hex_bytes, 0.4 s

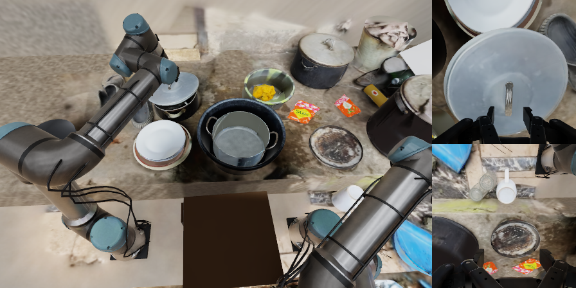R 627 637 334, 0 88 47, -100 2 -4, 87. L -205 670 791, 19 94 28, -91 6 41, 50. Camera 906, 0 84 54, 100 0 0

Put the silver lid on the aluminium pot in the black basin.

80080080080080080000082D80B87F8098048026DD
